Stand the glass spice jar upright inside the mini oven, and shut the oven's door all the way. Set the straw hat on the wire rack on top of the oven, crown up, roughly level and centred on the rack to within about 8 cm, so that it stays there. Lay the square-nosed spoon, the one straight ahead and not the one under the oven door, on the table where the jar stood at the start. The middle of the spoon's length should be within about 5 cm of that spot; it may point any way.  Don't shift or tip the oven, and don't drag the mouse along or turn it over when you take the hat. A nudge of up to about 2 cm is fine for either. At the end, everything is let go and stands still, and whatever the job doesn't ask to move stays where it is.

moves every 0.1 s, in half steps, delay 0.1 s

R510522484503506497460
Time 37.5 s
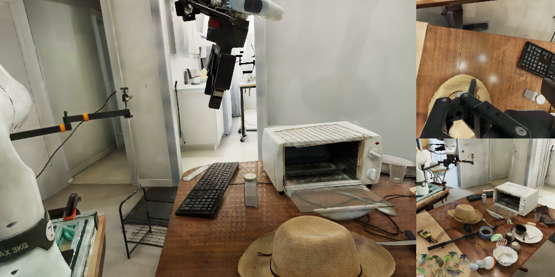C516 R504523389471595514491483598088e412429348

R521546468504512493460
R528566452507518490460
R531578443511522489469
R533580442511522489478
R533578445513522487487
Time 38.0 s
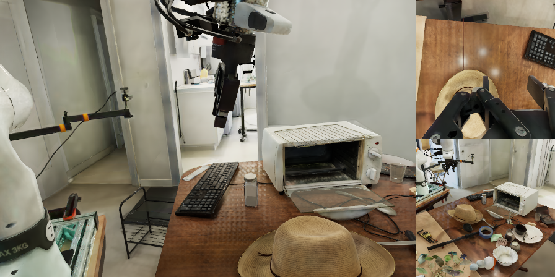C516 R508532382476596518499482598053e413429347

R533576448513522487500
R533576451513522487500
R533576451513522487500
R534576449513520487500
R535576448513520487500
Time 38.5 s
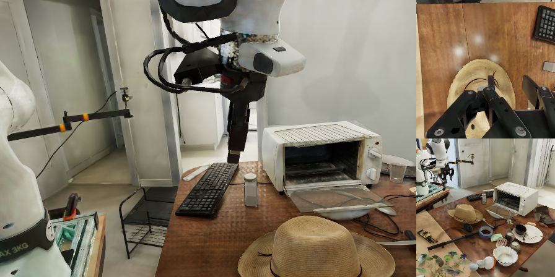C516 R514546372487596526511475596045e416429347

R537576446511520486500
R537578446511522486500
R535578445510522487500
R535578445510520487500
R538580442510520487500
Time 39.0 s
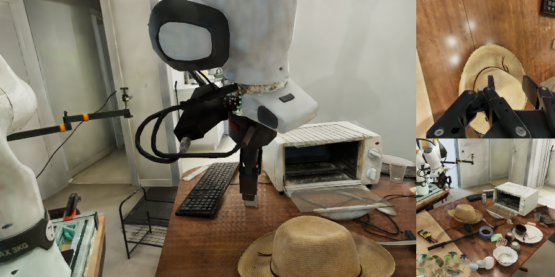C516 R521562361500594534524467591045e426430347

R538578442510520487500
R535574445509518489500
R530560453504514490500
R528548460503512492500
R531538466503510492500
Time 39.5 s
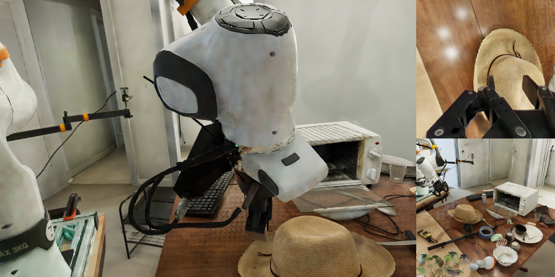C516 R524573354509592539531461586045e436431347

R533530470503508492500
R531526472501508493500
R528524475503506494500
R525520477503506494500
R523516480501504496500
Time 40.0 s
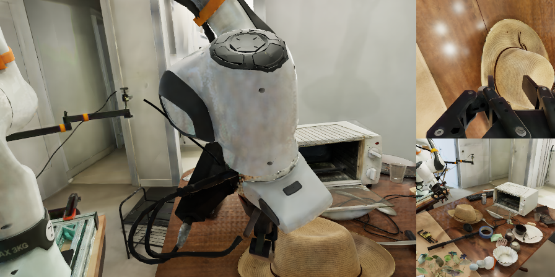C516 R527579350513591540535458584045e442433348

R523514480500504494500
R523514480500504494500
R523514480500504494500
R521512482
R518508484
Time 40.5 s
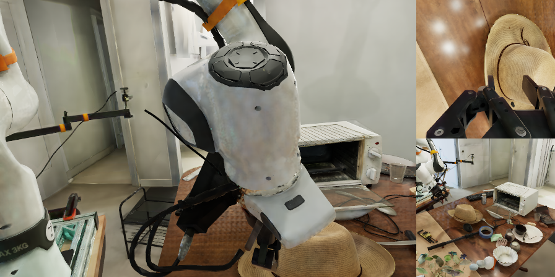C516 R528581348515590541536457583045e445434348

R518506487
R517502489
R516502490
R516502490
R513502490
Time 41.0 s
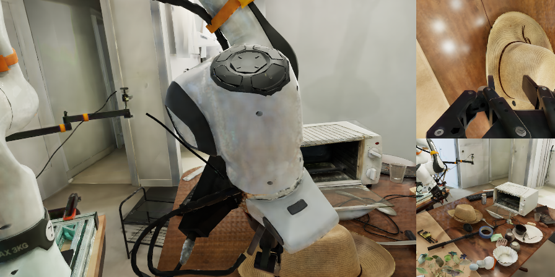C516 R529582348516590540536457582045e447435348

R508502494
R504502496
hold
hold
hold
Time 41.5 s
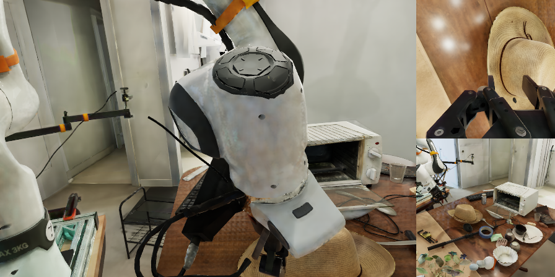C516 R530582346517590540536456582045e449436348

hold
R499528504501500499500
R500558506501500496500
R499586504
R499600504500498497500
R503580500
R508570503
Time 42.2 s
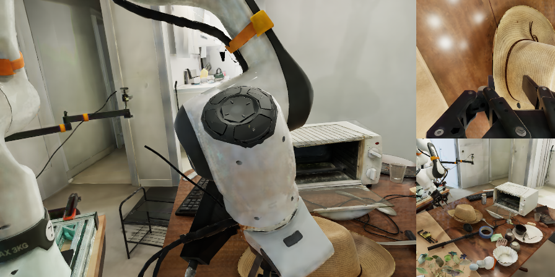C516 R529594348520589542535454582045e457440349

R514556506
R514548509
R511542509
R511536509
R511528506
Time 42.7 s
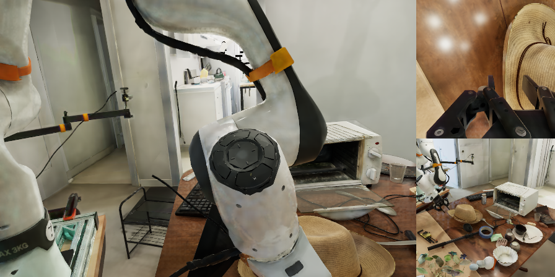C516 R530603350519589542535454582045e466446350

R511524506
R510520504
R510518504
R507518504
R507516504
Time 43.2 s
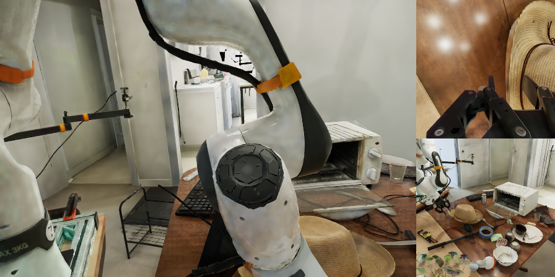C516 R531607351519589542535454582045e469448351

R506510500
R504506499
R506502497
R506500497
R504498499
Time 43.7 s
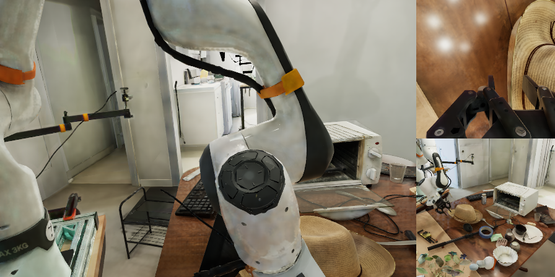C516 R532608352519589542535454582045e471450351

hold
hold
hold
hold
R500498500500500500460
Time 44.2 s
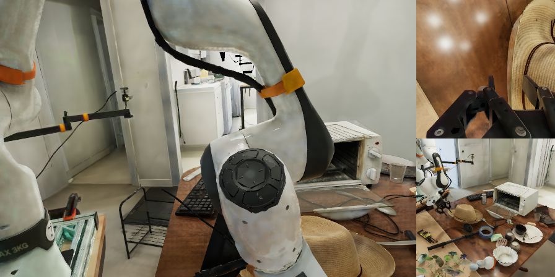C516 R532608351519589541534454582045e471450351

R500498500500500500460
R500498500500500500460
R500498500500500500467
R500498500500500500476
R500498500500500500486
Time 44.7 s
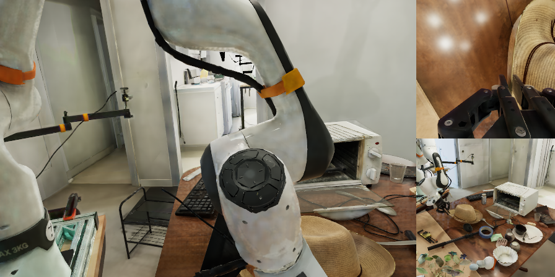C516 R532608351519589541534454582010e471450351

R499498499500500500494
R499498499500500500495
R499448499500500500495
R499400499
R500358508
R496330521
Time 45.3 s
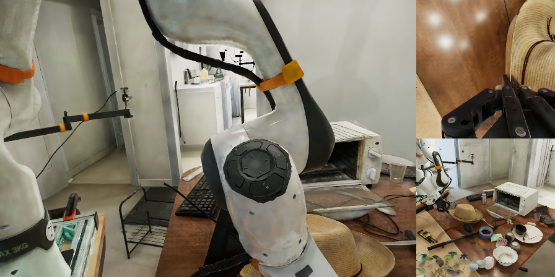C516 R535601350519589540533455583005e465446351

R496328552506504500495
R496340581508504503495
R498358609510502504495
R503374622513500507495
R508384630513500507495
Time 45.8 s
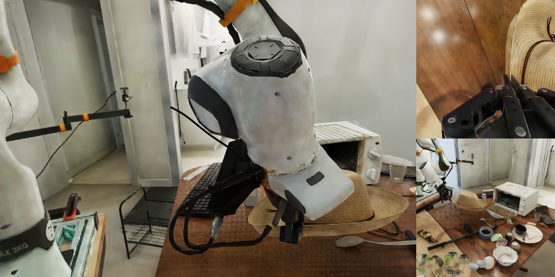C516 R541573361523588541533453582005e447435351

R511390630511500509495
R511408607511500509495
R508426588508500508495
R499454552508500508495
R491478528506500508495
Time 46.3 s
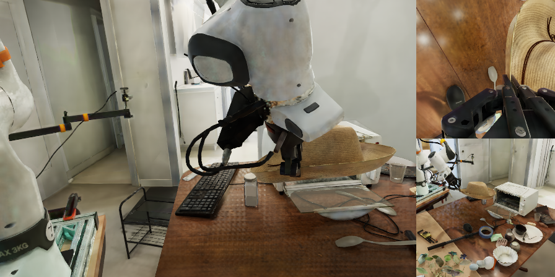C516 R546558379523586545533449580005e438432352

R486490514504498510495
R486494511504498510495
R486494511503498508495
R486494511503498508495
R489494508503500506495
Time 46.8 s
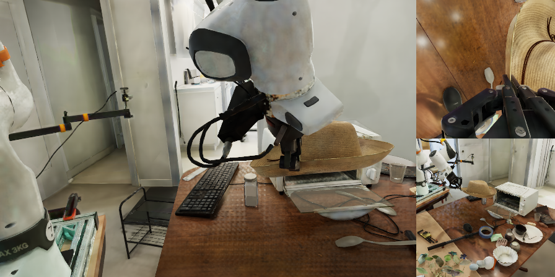C516 R545557380522586546534449579005e437432352

R492494506
R496496504
R497498503
hold
hold
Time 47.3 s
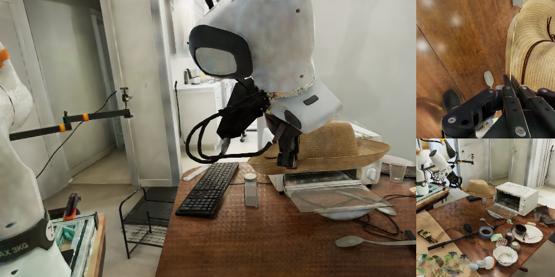C516 R545556381520586547535449579005e437431352

hold
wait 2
R510498527501500501495
R521494555504500501495
R534490579508500503495
R544490595510502501495
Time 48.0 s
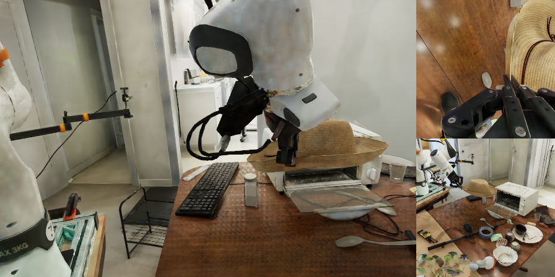C516 R545555385519586548535449578004e437432352

R551494599511502503495
R555500600511504503495
R558504598511504503495
R559506599511504503495
R559510599510504501495
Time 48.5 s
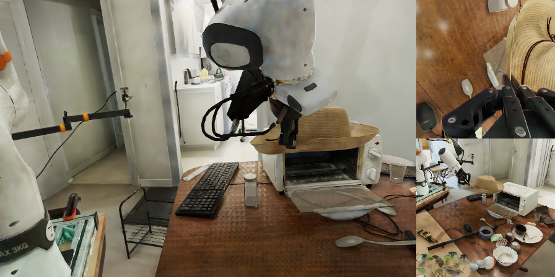C516 R551552403518583552536445575004e442433357

R561510600510504501495
R561514600510504501495
R564516600508506500495
R564518600508506500495
R566520600507506499495
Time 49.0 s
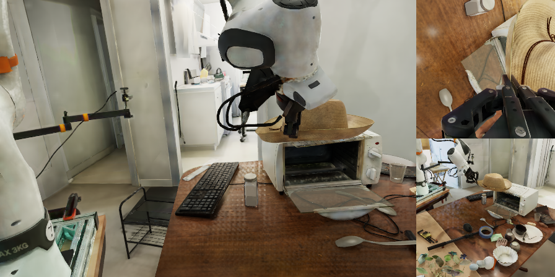C516 R557551420517581556537442573004e449437362

R566520600507506499495
R568522602507506499495
R568522602507506499495
R569522601507508499495
R569522601507508499495
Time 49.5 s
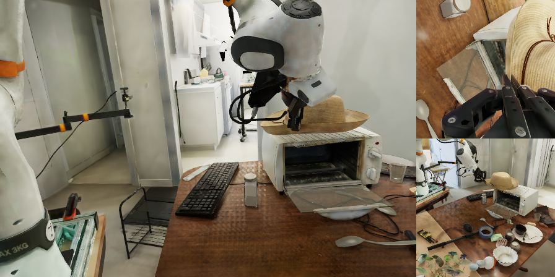C516 R564551436516579559537440571004e456441368

R568524602507508499495
R568530599507506499495
R564534592504506499495
R558536572504506499495
R551544557501506499495
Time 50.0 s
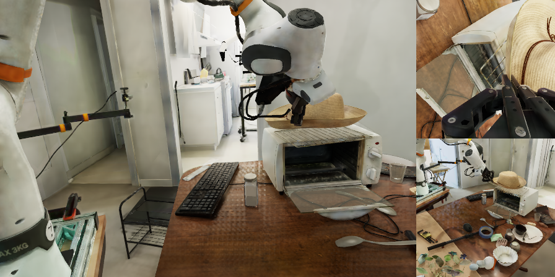C516 R571553454516577561539438568004e463449375

R545546545
R541546535
R537544531
R534540528
R531536525
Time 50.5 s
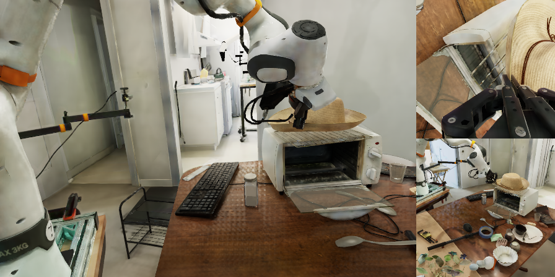C516 R574558459516577561539438568004e468454378

R528530523
R525530517
R524532513
R521534510
R521530510
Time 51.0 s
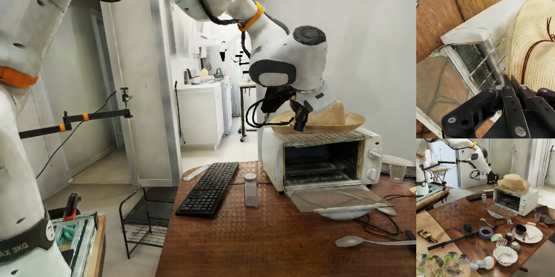C516 R575560461516577561539438568004e469456380

R521526510
R521520510
R520518509
R520518509
R518518507
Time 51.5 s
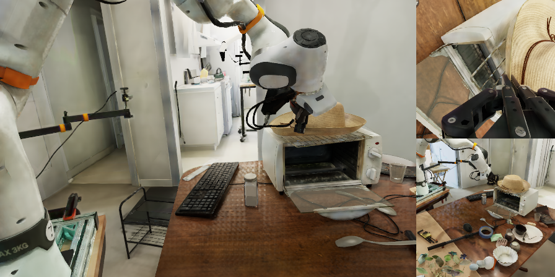C516 R576561461516578561539438568004e470457380

R516518507503504497531
R513514504501502499531
R510506501503502500530
R504502499503500500521
R500498497503500500513
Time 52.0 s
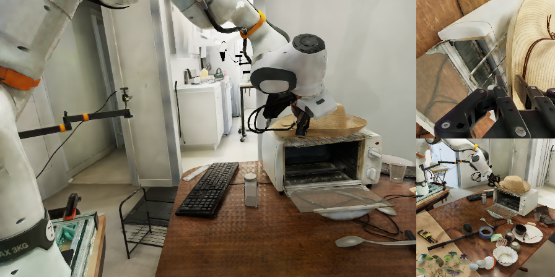C516 R578564462518577561540438567032e472459381

hold
R494498500
R494500500
R494500500
R496500499
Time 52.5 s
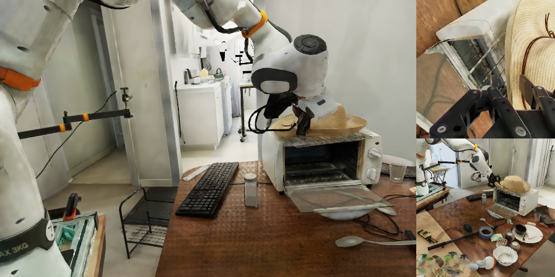C516 R578564462519577562540437566036e472460381

R497500497
R496500496
R496500496
R496500496
R496500496
R484464467499498499540
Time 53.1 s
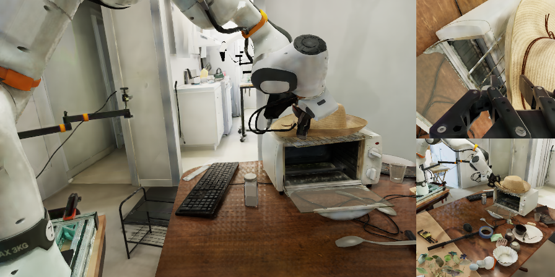C516 R578564462519576562539437567036e472459380

R472428438497496497540
R446410418497486489540
R422402408496476482540
R408432422496466476532
R403464439496462470523
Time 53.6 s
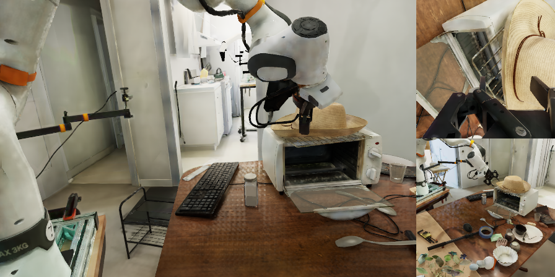C516 R574552451521575562527434570073e466451374

R408502462496458467515
R419528476493458465506
R435540480492458463500
R443542483492458460500
R448536482492460460500
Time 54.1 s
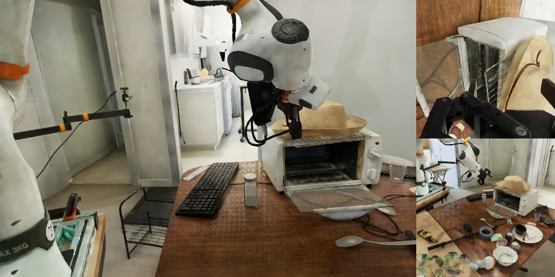C516 R561556447520572566493434574088e460444369

R452532480493460459500
R452528480493460459500
R452526480493460459500
R452526480493460459500
R452526480493460459500
